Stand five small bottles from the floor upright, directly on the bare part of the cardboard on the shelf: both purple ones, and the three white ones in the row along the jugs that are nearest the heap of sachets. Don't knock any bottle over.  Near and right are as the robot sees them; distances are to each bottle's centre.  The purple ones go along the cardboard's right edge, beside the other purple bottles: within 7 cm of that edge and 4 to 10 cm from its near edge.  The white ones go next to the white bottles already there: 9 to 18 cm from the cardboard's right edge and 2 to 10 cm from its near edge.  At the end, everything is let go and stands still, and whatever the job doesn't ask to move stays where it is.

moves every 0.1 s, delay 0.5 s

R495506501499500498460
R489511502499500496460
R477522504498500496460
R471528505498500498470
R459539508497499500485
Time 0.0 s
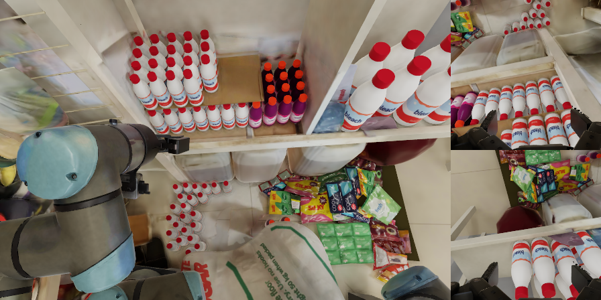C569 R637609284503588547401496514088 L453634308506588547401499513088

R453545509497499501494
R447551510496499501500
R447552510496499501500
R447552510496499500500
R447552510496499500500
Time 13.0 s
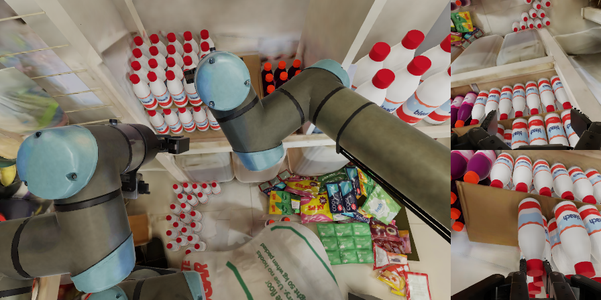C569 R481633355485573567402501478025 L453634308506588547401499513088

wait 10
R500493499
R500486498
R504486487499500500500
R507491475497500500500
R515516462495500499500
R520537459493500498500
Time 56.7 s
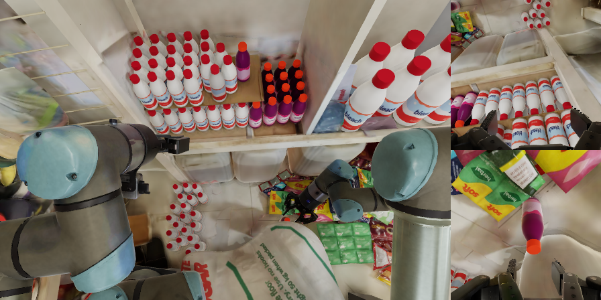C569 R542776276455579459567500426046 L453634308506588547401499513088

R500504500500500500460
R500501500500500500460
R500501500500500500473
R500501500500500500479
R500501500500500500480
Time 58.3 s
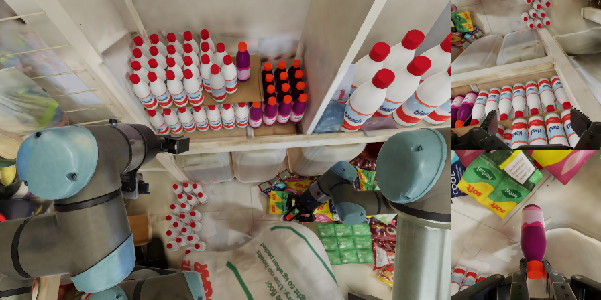C569 R541768277451579465558500418021 L453634308506588547401499513088

R490427522500521500490
R487428524500521500490
R485428523500521500490
R483429524500521500490
R483429525500521500490
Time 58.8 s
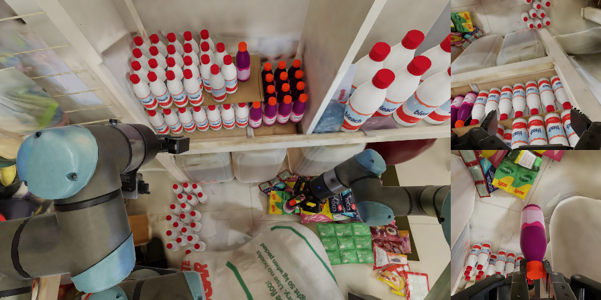C569 R539734287443580481531500405021 L453634308506588547401499513088

R482429527501522500490
R482429527501523500490
R481429528501523500490
R482430528500523501490
R481431530500523500490
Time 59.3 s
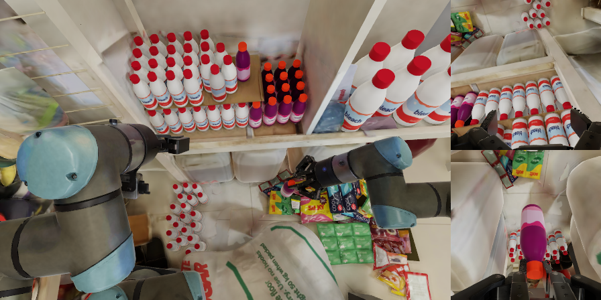C569 R533702297440580501498499400021 L453634308506588547401499513088

R481432531500524500490
R480434536500525500490
R481436539500527501490
R479443546500529500490
R478449551500530500490
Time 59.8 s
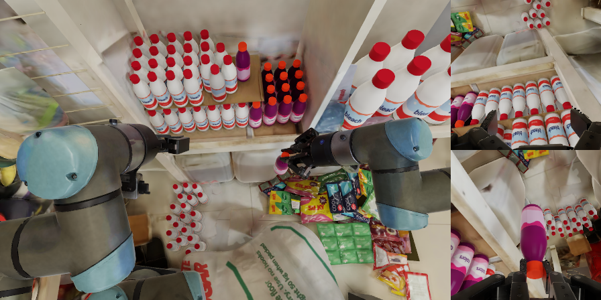C569 R525670310444580522463500407021 L453634308506588547401499513088

R478461559500530500490
R480469564500529500490
R484483559500522500490
R488490551500515500490
R494498536500507500490
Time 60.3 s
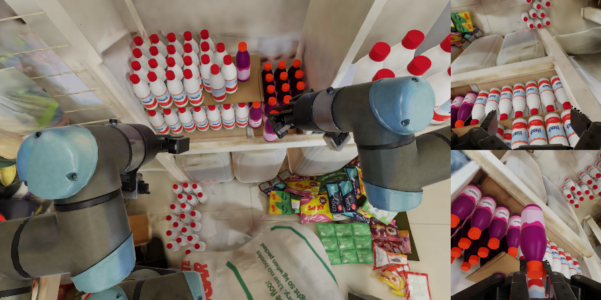C569 R516641328459580544427500431021 L453634308506588547401499513088

R497499527500504500490
R499501513
R501500506
hold
hold
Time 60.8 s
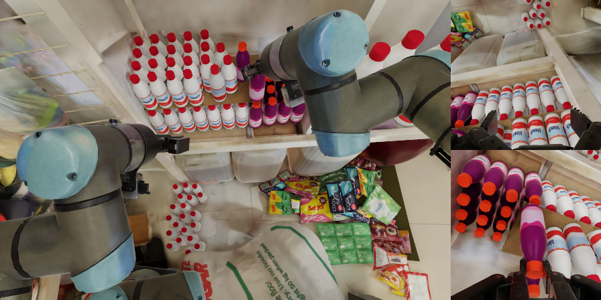C569 R508631354477580555408500461021 L453634308506588547401499513088

hold
R501500504
R501501508
R501504511
R500506510
R500506507
R500505505
R500503502
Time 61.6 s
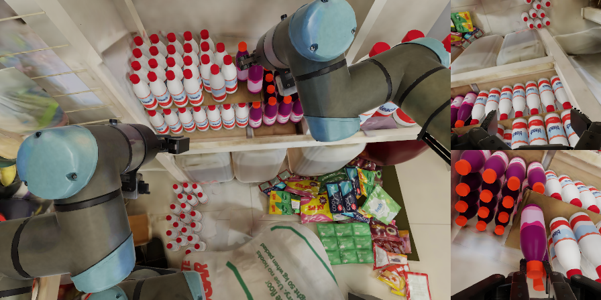C569 R508631359478580556407500463021 L453634308506588547401499513088

R500502501
hold
hold
R500501500500500500514
R500500500500500500513
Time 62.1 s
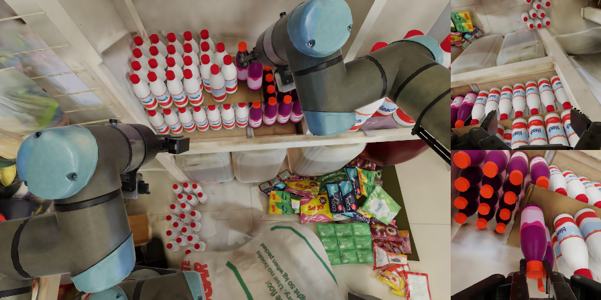C569 R508633362478580556407500463021 L453634308506588547401499513088

R500500500500500500513
R500500500500500500506
hold
hold
R500494500
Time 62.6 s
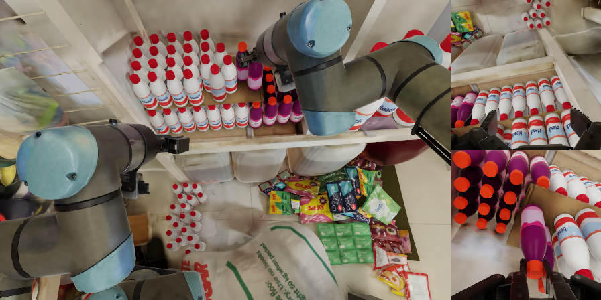C569 R508633362478580556407500463025 L453634308506588547401499513088

R500488499
R502479489500501500500
R505474478500502500500
R513479458499507500500
R521488446498511499500
R530495438497514499500
R535498439497515499500
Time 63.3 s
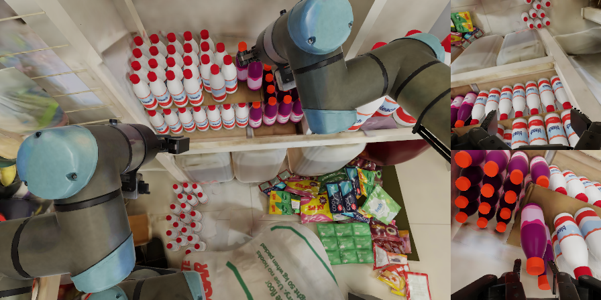C569 R508631362478580556407500463034 L453634308506588547401499513088

R541500441497515500500
R544500443497514500500
R548500446496513500500
R551501448496513499500
R553501450496513500500
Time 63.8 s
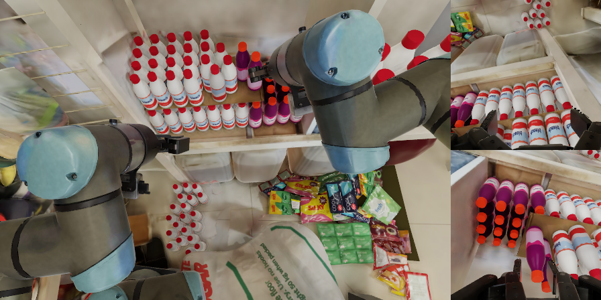C569 R517625342487582556403500477034 L453634308506588547401499513088

R554501451496512500500
R549501458496510500500
R543501463496509500500
R531501474498507500500
R523500481499505501500
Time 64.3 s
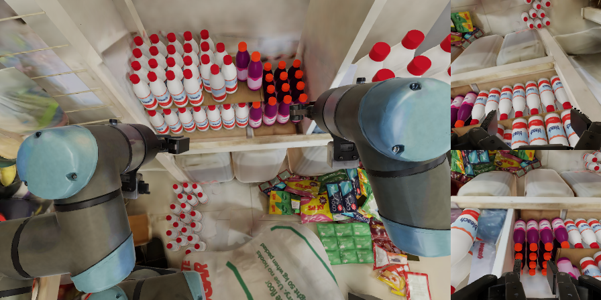C569 R538625316499585553400500499034 L453634308506588547401499513088

R510500492
R505500497
hold
hold
hold
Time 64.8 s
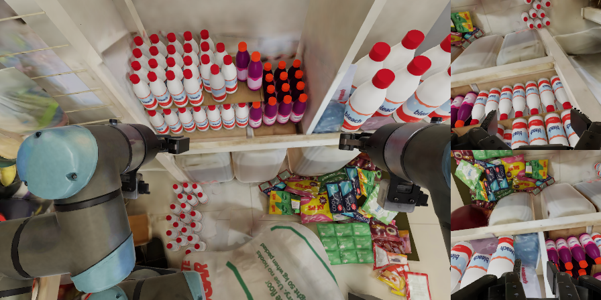C569 R557626299507588548401500513034 L453634308506588547401499513088

hold
hold
hold
hold
hold
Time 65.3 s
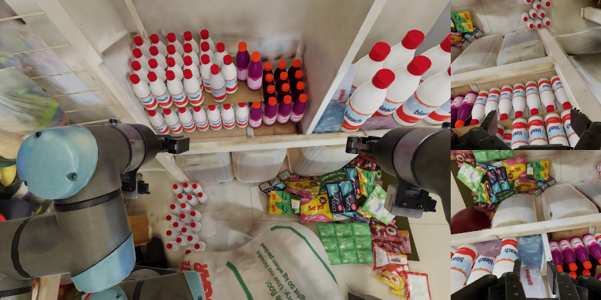C569 R559626298507588548401500514034 L453634308506588547401499513088

hold
hold
hold
hold
hold
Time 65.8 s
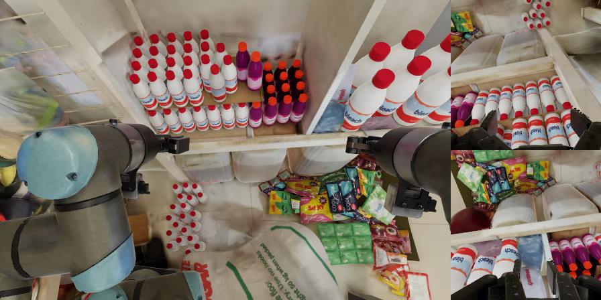C569 R559626298507588548401500514034 L453634308506588547401499513088

done
